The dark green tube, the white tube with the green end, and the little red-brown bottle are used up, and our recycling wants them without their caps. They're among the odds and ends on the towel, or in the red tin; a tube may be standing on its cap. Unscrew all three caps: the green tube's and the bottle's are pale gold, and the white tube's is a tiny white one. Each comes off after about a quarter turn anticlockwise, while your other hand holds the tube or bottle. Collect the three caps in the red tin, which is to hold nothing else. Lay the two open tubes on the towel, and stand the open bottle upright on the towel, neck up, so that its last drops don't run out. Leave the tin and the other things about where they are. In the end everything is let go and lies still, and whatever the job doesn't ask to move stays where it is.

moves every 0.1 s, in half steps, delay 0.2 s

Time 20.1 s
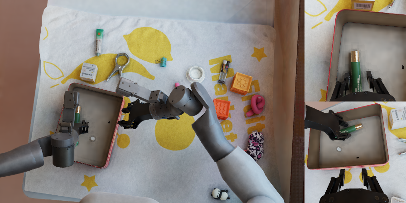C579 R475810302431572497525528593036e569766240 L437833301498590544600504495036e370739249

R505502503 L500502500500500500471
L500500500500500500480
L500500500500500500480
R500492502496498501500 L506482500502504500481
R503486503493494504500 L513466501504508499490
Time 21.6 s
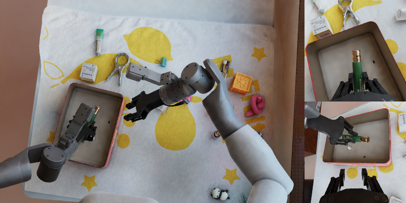C579 R479802304424561476509546588036e571755252 L450822301530577557585505448021e365730244

R511488510489498507500 L530470495515534494490
R502488508487498507500 L528468497515534492490
R495492503489498507500e496474524 L529468499515532492490
R494496501491500504500e501472520 L523472502515528494490
R500506502 L517478502511520495490
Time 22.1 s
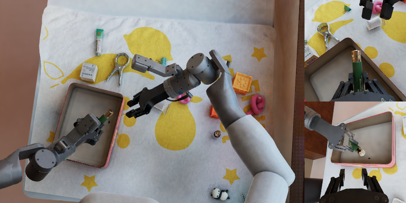C579 R480798305421552468503556583036e571750257 L459815299552567553565510425021e363725241

R500504502496500501500 L514482505507512496490
R496500501 L514484507505510497490
R496500501e505482511 L514486507506510499490
R494500500e507478511 L511486510506508499490
R502506501500500498500 L512486507505508497490
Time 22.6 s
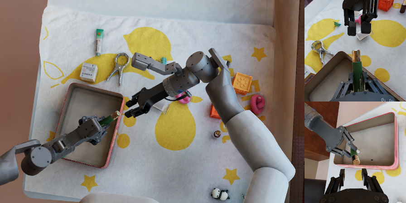C579 R479798305420549466502559581036e570747260 L464810298563560549553513416021e362723240

L512486507505508497490
R499500502 L510488508503506497490
R496498501499502502500 L508488508503504497490
Re504484509 L505492505
Re504484509 L503496503
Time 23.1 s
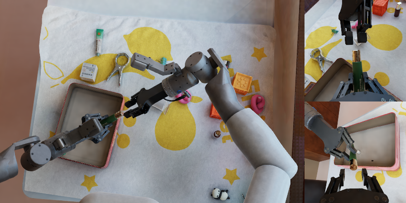C579 R479799305420549465502560580036e570745261 L466808299567557547548514413021e362723241

R507506502 L501498504
L501498504
L499498504
L500498502
hold
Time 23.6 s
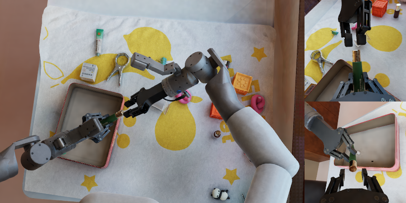C579 R479799305420548466502560580036e571744262 L467808299568557546547515413021e362723241

hold
hold
hold
hold
R490506494
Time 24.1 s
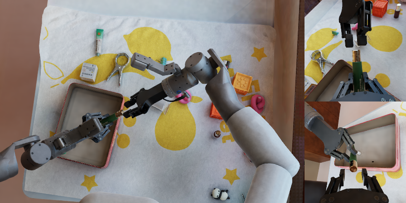C579 R479799305419548466502560580036e571743262 L467807300568557547547515413021e362723241

R481512490500498498500
R478514485
R478514487
R485514489
R485510491e492490510
R488508493498498500491e495486512
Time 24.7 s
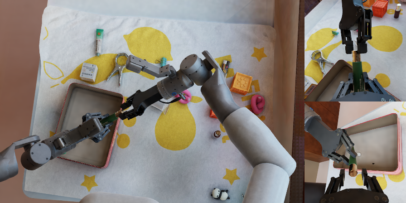C579 R475801303420549465502560580036e569744262 L467807300568557547547515413021e362723241

R493506496500498498491
R495502495500498500467
R497500497500498500472
R497500497500498500483
R497500497500500500483
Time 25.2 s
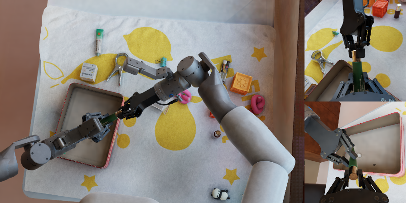C579 R474803303420548465502561580018e568743263 L467807300568557547547515413021e362723241

R497500497537478517483
R497500497574454533490
R499500496584448539490e498492507
R497500497584448539490e496490507
R499500496585448536490 L500500500
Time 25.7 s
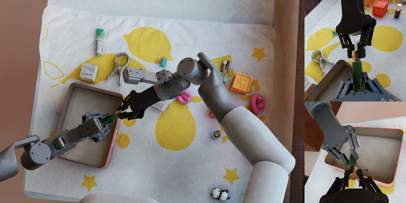C579 R474803302420548465476527593018e568743263 L467807300568557547547515413021e362723241

R498500499585448536490
R497500497584448539490 L496502499
R497500497584448539490 L491504498
R497500497547470521490 L493502498
R497500497510492506490
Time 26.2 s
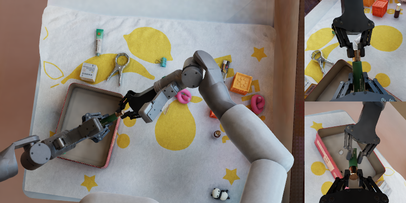C579 R474803302420548465441444559018e567742265 L466808300568557547547515413021e362723241

hold
hold
hold
R504498501 L493506498
R511494503 L486510495
R516492506 L482512492
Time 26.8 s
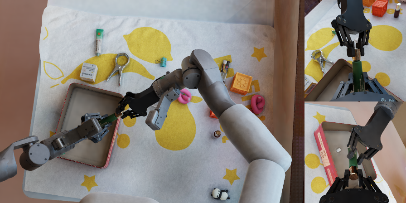C579 R474803302420548465440434546018e566742265 L466808299568556547547515413021e362723240

R521490509 L478514493
R513496517493510496490 L493508489497510505490
R504504526485518491490 L508504483496520509490
R495510528481524488490 L517494487497526511490
R486512526478526487490 L523490486497530511490
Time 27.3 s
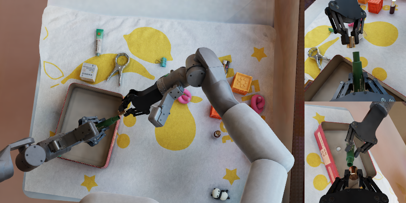C579 R476801304419548466441437552018e567741265 L464810296569558542542515410021e361721239

R476516518479526489490 L532488486499532511490
R466522513479526489490 L535490483499532513490
R460526504479528489490 L540492478499530513490
R457528501481528488490 L545492474499530513490
R456532497481528488490 L551496466497532513490
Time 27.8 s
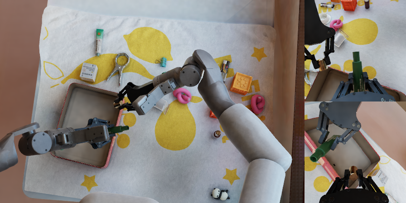C579 R471806310418552477451456575018e566742265 L471809291571567521514515402021e363723243

R455536495481528488490e489526488 L555498464497532513490
R452536491481526490490e486528487 L558504459500530515490
R452534491483528492490 L557512455500528515490
R469520493488518495490 L541510467500520508490
R473520490491516496490 L533520469500518510490e534534531
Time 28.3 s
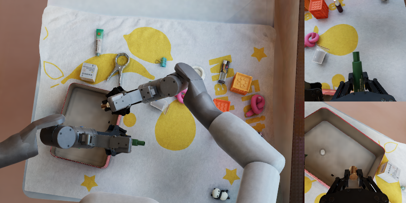C579 R461815311419558490470475592018e563747263 L483810281564577501486513402021e370731254

R470530497488522493490 L532538463500520516490e545542538
R471526491488518495490 L535530460497518511490
R471524493490518494490 L524542465497516513490
R476526496490522494490 L515554471500516516490
R473524492491518496490 L515552469500516515490
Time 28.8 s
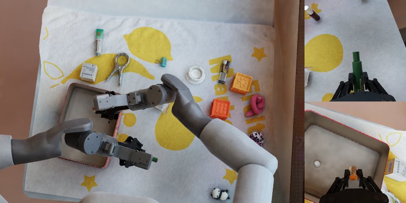C579 R454822310422562498486485598018e560751261 L491816272555583490468510406021e380739264

R484514494493510498490 L508530483500510508490
R487514497496508499490 L502528491500506506490
R490518502498508499490 L497534495500504506490
R489520499495508497490 L496534493500504506490
R494516500497508497490 L496528493500504506490
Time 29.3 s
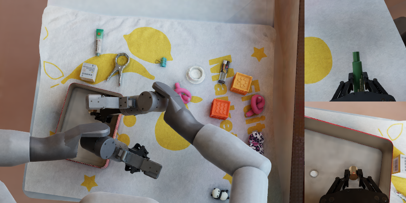C579 R449827310424565504497491600018e557754259 L494826268546587486458508409021e388743269

R494514500 L498522492
R493510498498504500490 L499520494499502504490
R494510500 L499518494
R496510501498504499490 L499516494499502504490
R496510501 L497518495
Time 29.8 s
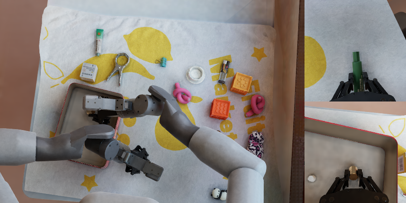C579 R448831309425566506502493600018e555756259 L494831267543589485456506411021e390745270

R496506499498504500490 L497514497500502502490
R498504500498504500515 L498510499500502502518
R500502500500502500515 L500506498500500502518
R498500500500500500513 L500502498499500502515
hold
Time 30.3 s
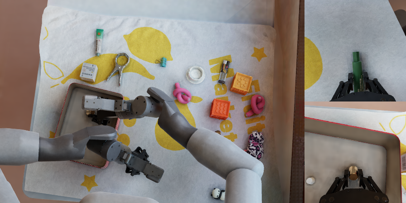C579 R447832309426567507505494600024e554757258 L493834266541590484454505411028e392746271

hold
hold
hold
hold
hold
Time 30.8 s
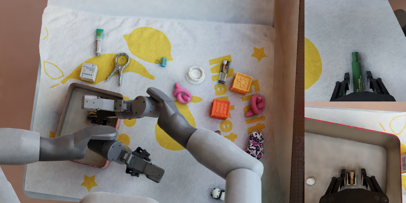C579 R447832309426567507505494600032e554756258 L493834266541590484454505411037e392746271

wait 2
R508476500 L494486500
R518454498500504500500 L489472499
R532438498503518503500 L484466496503500495500
R542438494506530507500 L484468494504500491500
R532458488504522507500 L486478495502500493500
R538468480501522506514 L491484496505500488500
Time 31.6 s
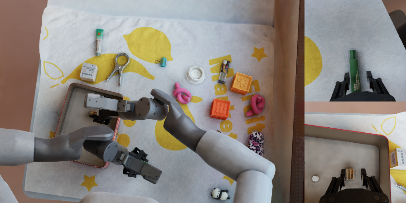C579 R451823310426566515514493599032e563756256 L491829265542589484454506411037e389744270

R553466481501528506514 L493486496507500480500
R550474477501524506509 L488490493504498484500
R551482475501524504500 L485490491505500486500
R561484472501526504500 L488486493508502482500
R561490472501524504500 L483488492506500484500
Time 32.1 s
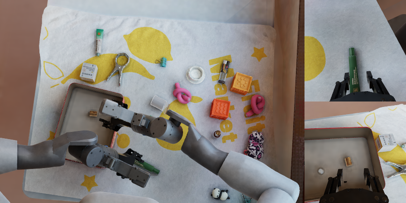C579 R462815306429562533535491593046e578759243 L489825264552584488456516412037e380740263

R563494472501524504500e540508422 L482484494505502486500
R566496469501526506500e541506417 L483478496506504484500
R570500468501528504500 L482478501506502484500
R568504466501526504500 L481476507507504486500
R568504466501526504500 L483472515507506486500
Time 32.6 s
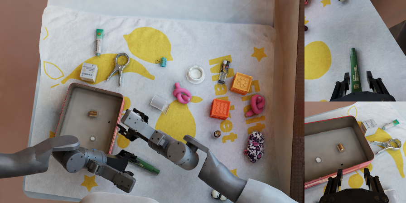C579 R478812301436558550556491582046e588760226 L485821264564576492457528414037e372734256

R572508465501526504500 L485470520507506486500
R542504477499514502500 L488482517506502490500
R544508477499516502500 L492480525506504492500
R558504477503522503500 L496472534506508490500
R572516465500526502500 L495466545508508490500
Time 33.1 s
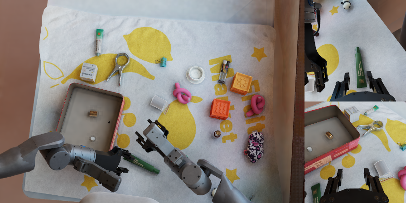C579 R493812295445555563572492569046e596756211 L482815266572569492456537418037e367729251

R570514468500528502500 L496468550508508490500
R570514468501528504500 L501468553508510490500
R564514469501524504500 L503470553508510492500
R567518471500526502500 L507468554506514492500
R569516472500530502500e503486456 L510468557504516493500
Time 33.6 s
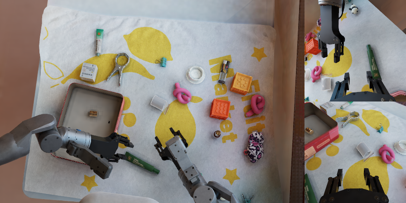C579 R510814289460551576586493550046e601751200 L482807276577562489453545424037e367727252

R557516473500524502500e500490461 L511474553505512495500
R559518473501526504500 L512474555505514497500
R568520475503532503500 L515470558503520497500
R552520479500524500500 L513474552503514497500e527518532
R551520481500526502500 L516476554501516498500e534520539
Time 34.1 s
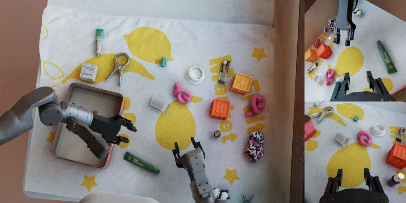C579 R526817284479548585596495527046e601748192 L484800288578559479445549432037e372728259

R562518484505534505500 L518474555498522499500
R544518485500524502500 L516480548501514498500
R536518489500520502500 L513482544502512500500
R542514496503524503500 L511484536499516502500
R542520494502524501500 L517480541498516500500
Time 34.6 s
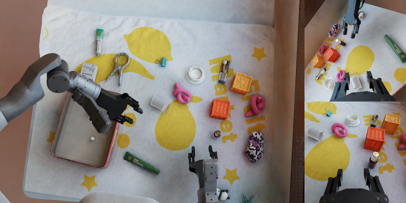C579 R539821280498546589600497503046e599749187 L488795300575558467436549441037e381731270

R524510496500514500500 L509490527500508500500
R516510504500510500500 L508492523500504500500
R515510511502512501500 L507492521500506500500
R513510511502512501500 L510490522
R511506512500510502500 L507492519500504500500e519478520
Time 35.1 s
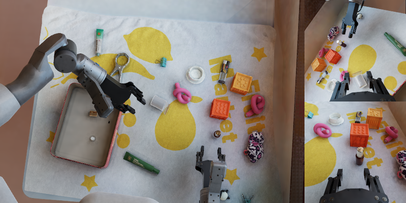C579 R546825280512545589599499487046e596752185 L490792307570558458429547447037e390731277

R511504510500508502500 L506492515e519474520
R511504510502508500500 L504496516500504502500
R511506510502508500500 L503496514
R511506510502508501500 L505496513500504502500
R508502506 L502496508e511484510
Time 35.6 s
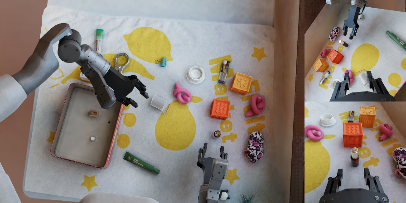C579 R549827282518544588598500480046e594755185 L492790310569558456428547449037e395728281

R503500503 L503498503e504486507
L499500502
hold
hold
hold
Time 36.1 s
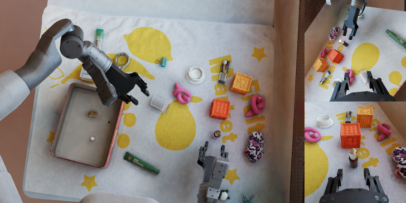C579 R549827283520544588598501478046e592757186 L492790311568559455427546450037e397727283

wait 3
R506512523
R512524547
R515522552
R512518547
R507510527500500498492 Le501478506
R503504514500500498492 Le502474508
R499502504500500500460 L496504501
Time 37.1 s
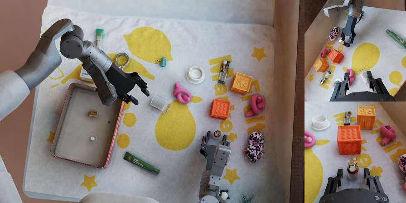C579 R552832292520544588597500478045e590760190 L492789311568558455427547450037e397726283

R498500500500500500462
R498498500500498500475
R500498500500498500480
R492480502502496500480 L506500499500500502500e508476508
R484464504502492500480 L511504495501502506500e516472513
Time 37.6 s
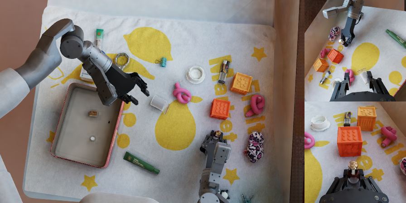C579 R552832293520544588597500478022e590760190 L492790311567559455427546450037e398724284

R469466508501476498490 L515504492501506512500
R461474508503464495490 L519502493501508514500
R461480510504462493490 L523500494501508514500
R459482508504462493490 L523500494501506514500
R457482509505462495490 L527500493501506514500
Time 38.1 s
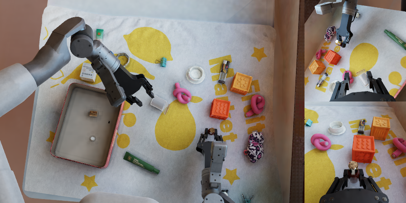C579 R545826295505542591600498496021e595756192 L496791310561564453422541453037e403719287

R459482508505462495490 L527500493503508512500e544468518
R459482510504462493490 L529502491503508512500e549466516
R459480510504462491490 L527506491502508516500
R457478511504462493490 L528506489501508514500
R457478511504462493490e511486512 L530508488501508512500
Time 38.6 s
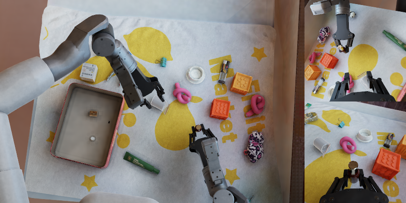C579 R532821298473539588594492533021e601750196 L503791308549572450414530459037e414714291

R459478510504462493490e510488514 L526510489501508514500
R462476512504462493490 L526510489501508514500e558476508
R466476513504466491490 L522510490503506512500e555472505
R470478512504472493490 L513514495505506511500
R475480508503476495490 L509512496502506510500
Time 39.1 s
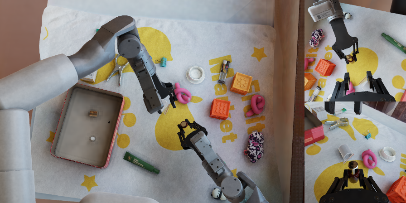C579 R521816299447539575577485562021e603747200 L511793304537577448408521466037e426712293

R489490505501486498490 L505506497
R495492505501490496490 L503506497
R491492504501490496490 L500508498499500502500e520484499
R489486507501490498490 L501510496499502504500e524480498
R489488505501490498490 L498510500503502505500
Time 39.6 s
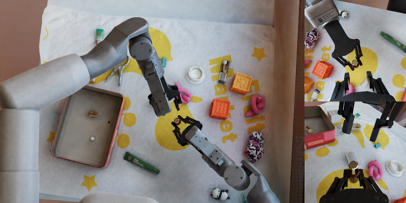C579 R517813301438540568568483571021e604746204 L513795303533578447407518469037e431710293

R491488504501490498490 L500506500503502503500
R491488504501490498490 L500506498
R493490504501490498490 L500506498501502504500
R497494503 L498504500e512492499
Le510492500
